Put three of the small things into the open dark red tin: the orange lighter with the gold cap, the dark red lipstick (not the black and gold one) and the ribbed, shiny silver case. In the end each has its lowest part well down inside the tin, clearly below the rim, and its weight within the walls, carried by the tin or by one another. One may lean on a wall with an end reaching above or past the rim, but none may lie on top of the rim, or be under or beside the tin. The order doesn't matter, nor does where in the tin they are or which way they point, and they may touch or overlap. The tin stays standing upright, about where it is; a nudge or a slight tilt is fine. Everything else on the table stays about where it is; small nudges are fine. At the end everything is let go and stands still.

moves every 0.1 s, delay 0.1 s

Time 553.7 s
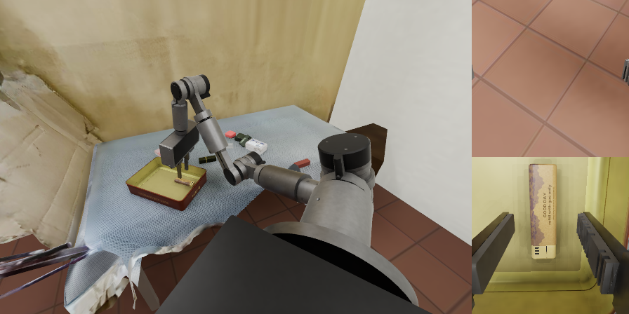C536 R450620393485598512534494594042e499599368 L339693217436569535549501587092e448639150 E441535

R500488501504500506500
R500489500504500505505
R500490500504500505500
R500495501502500503500
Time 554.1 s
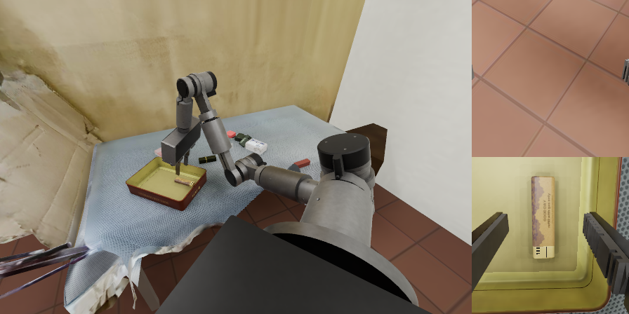C536 R450616393477596518534491594048e500600368 L339693216436569535549501587092e448639150 E441535

hold
hold
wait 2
R502499504500503500500e500500501
R509496515500509502500e503499503
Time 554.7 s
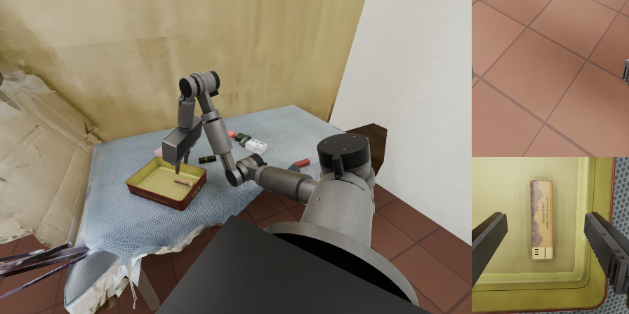C536 R450615393476595518535491593048e501601368 L339693217436569535549501587092e448639150 E441535

R519493530500517504500e507499506
R530491543500525505500e510498509
R543489553500531506500e513497511
R557489559499537507500e515496513
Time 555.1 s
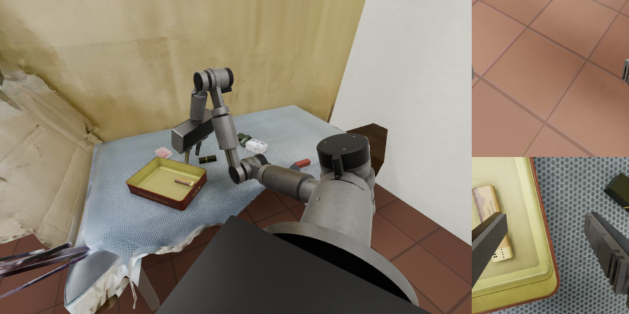C536 R460612408477594525560494579048e504600371 L339693216436569535549501587092e448639150 E441535

R572490560498543508500e518496515
R585493556497546508500e521495516
R597497548496549507500e523494516
R605502535495550507500e524494516
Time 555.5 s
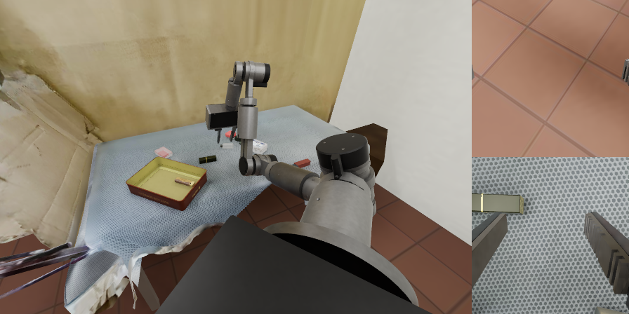C536 R492609432485593534596505527048e511598377 L339693217436569535549501587092e448639150 E441535

R609506521493550507500e525494515
R607510506492549507500e525493514
R600513492492546507500e525493513
R590515481491542507500e524493511
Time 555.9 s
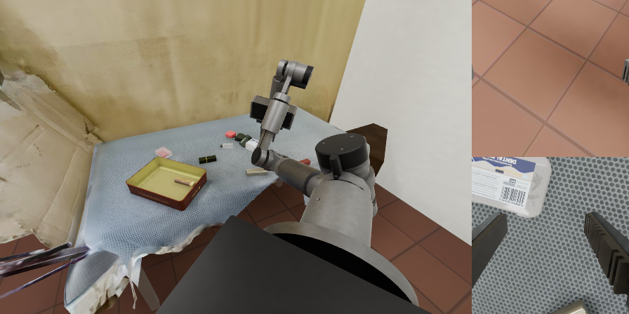C536 R542613438500596527584515447048e523595384 L339693217436569535549501587092e448639150 E441535

R576515474490538506500e522493510
R562515471491533505500e519494508
R547512473493526504500e516496506
R532509478494519503500e512497504
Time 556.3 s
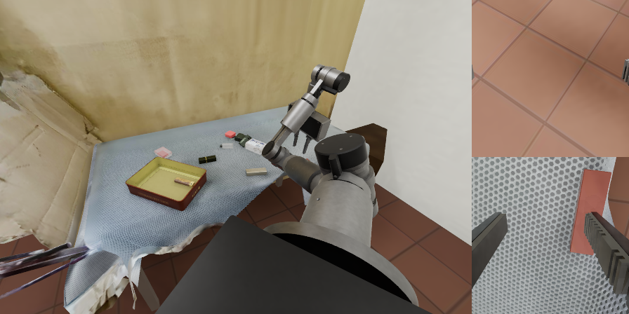C536 R566618428503599515552511415048e530593387 L339693217436569535549501587092e448639150 E441535

R518506486496511502500e507498502
R507502495499504501500e503499501
hold
hold
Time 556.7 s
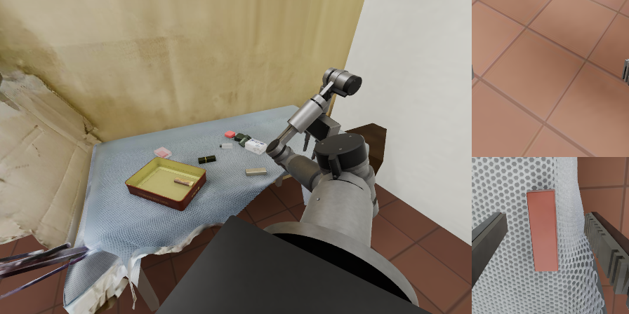C536 R573620424502599510539509408048e533592388 L339693217436569535549501587092e448639150 E441535

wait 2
R496504500498499500500
R493508499497498500500
R492509499498498500500
R492510500498498500500e504511495
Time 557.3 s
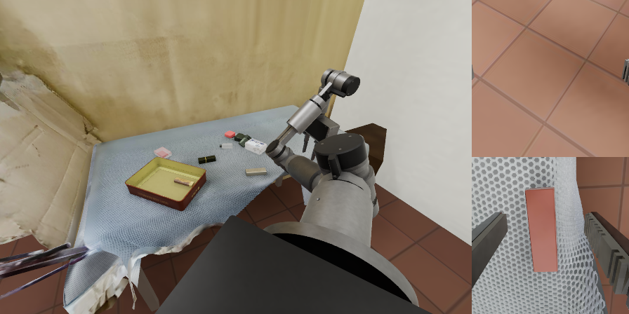C536 R572622423502600508540507408048e532593388 L339693217436569535549501587092e448639150 E441535

R492510500497497500500e506511495
R493510499497497500500
R494510499498498501500
R495512499
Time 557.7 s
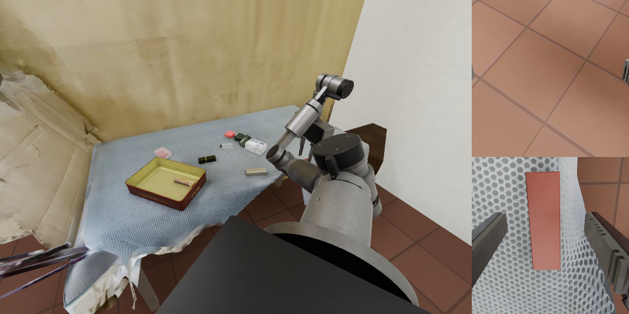C536 R569626423502600505543504410048e533596386 L339693217436569535549501587092e448639150 E441535

R497512500499499500500
R497512500
R498511500
R499510500e503508496
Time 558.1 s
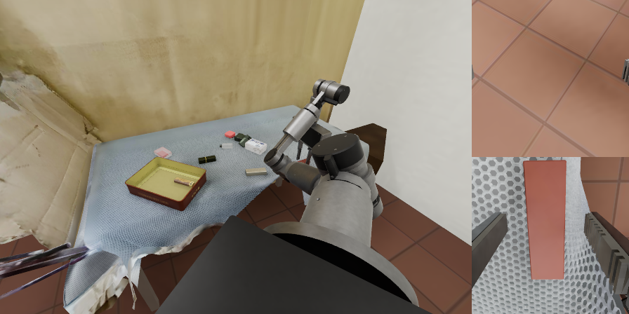C536 R568631423502600503544502410048e531599384 L339693217436569535549501587092e448639150 E441535

R500506500500500500460e504506497
R500502499499500500460
R500500500499500500463
R500500500500500500476
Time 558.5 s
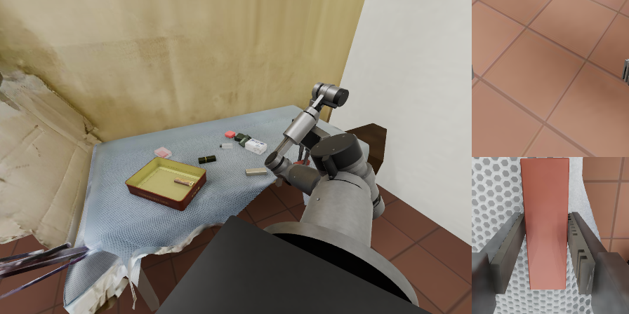C536 R568633423502600503544502410022e532600383 L339693217436569535549501587092e448639150 E441535

R499500500500500500480
R499500500500500500480
R500500500500500500480
R500495500
R500490500
R500488500
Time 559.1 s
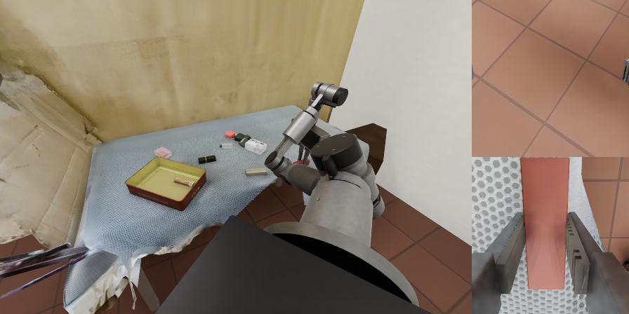C536 R568631423502600503544502410022e532600384 L339693217436569535549501587092e448639150 E441535

R500487500
R500487500501500500490
R500488500
R501488501501500500490
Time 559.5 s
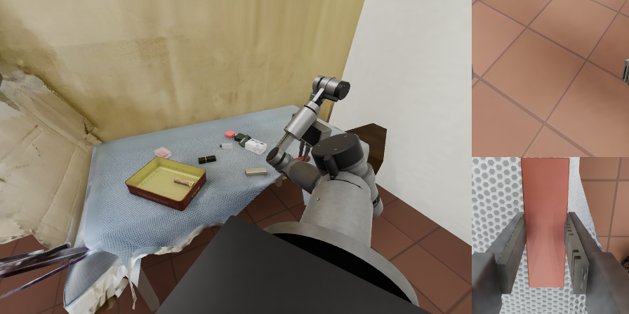C536 R567626423502600503544502410022e533597386 L339693217436569535549501587092e448639150 E441535

R501487501
R500487500502500500490
R500488500
R500488500
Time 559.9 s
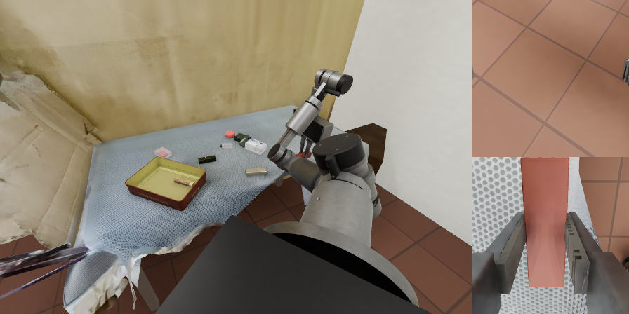C536 R567621423502600505544504410022e534595387 L339693217436569535549501587092e448639150 E441535

R500487500501500499490
R500493500
hold
hold
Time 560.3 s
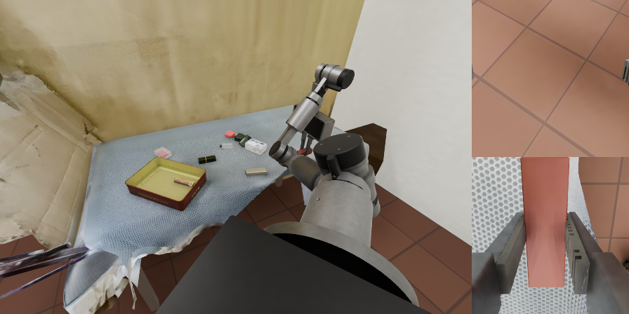C536 R567618423502600506544504411022e535593388 L339693217436569535549501587092e448639150 E441535

hold
R495499503501498500490e498500500
R478500510502493499490e489503497
R455500517504486498490e478506493
R431500520506480498490e467508488
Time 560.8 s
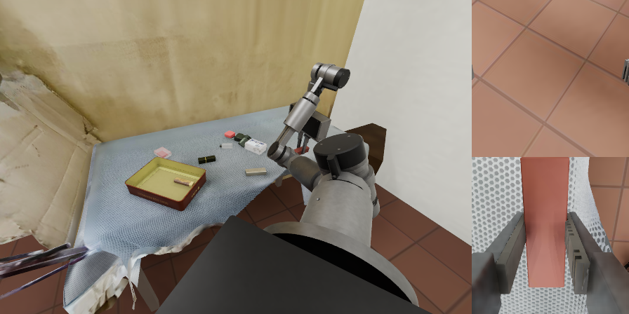C536 R559617427503599510553507415022e530595386 L339693217436569535549501587092e448639150 E441535

R408499518507475499490e459509483
R388498510508470500490e455509478
R373496496508467501490e452508473
R363495478508465502490e452506468
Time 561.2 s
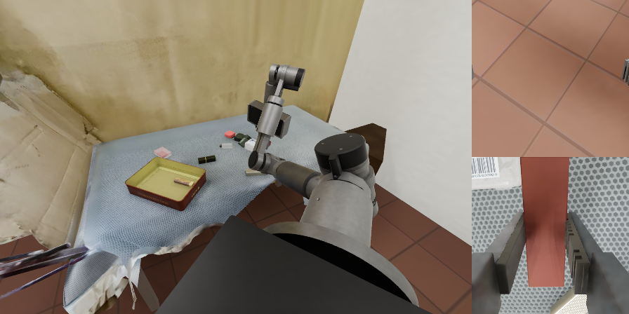C536 R514616431497598522582515445022e513598377 L339693216436569535549501587092e448639150 E441535

R362493458507464504490e453505465
R370492440505464505490e457502463
R384491428504466504490e462501463
R404492423504470504490e469500466
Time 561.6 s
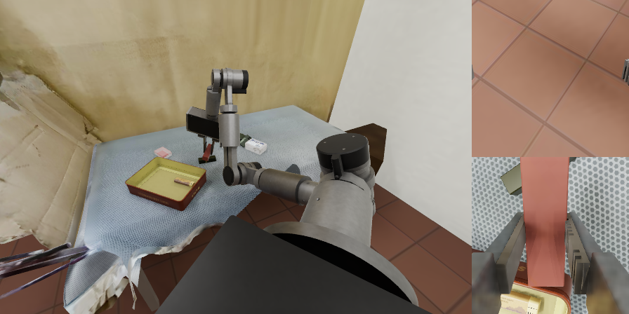C536 R465614413481595524597522488022e497600365 L339693216436569535549501587092e448639150 E441535

R426493428502475504490e476499470
R448495442501482502490e482498478
R471497464501490501490e490498487
R489498486500495501490e496500495
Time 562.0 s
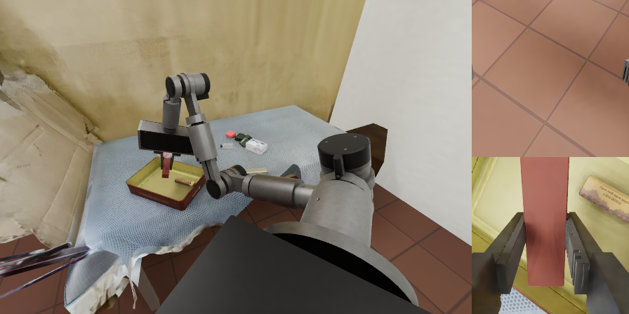C536 R436611385470593519594526521022e488599354 L339693216436569535549501587092e448639150 E441535

R498499498
hold
hold
hold
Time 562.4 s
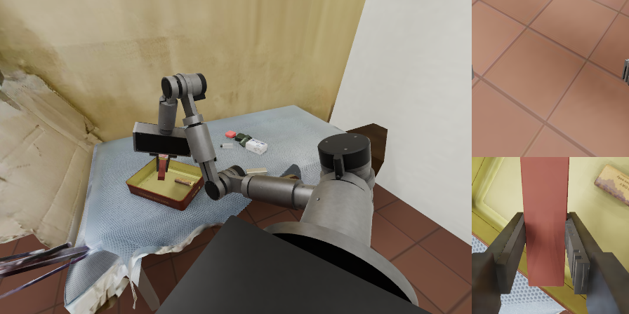C536 R436611384469593519594527522022e487599353 L339693216436569535549501587092e448639150 E441535

R500505500499500498490
R500510500498500496490
R499513500498500496490
R499513500498500496490
R499513500498500496490
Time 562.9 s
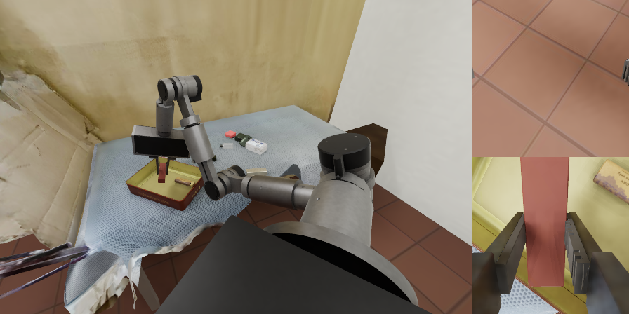C536 R435615384474595516595522522022e487599353 L339693216436569535549501587092e448639150 E441535

R499512500498500496490
R500512500497500495490
R500512501497501495490
R499512501498501496490
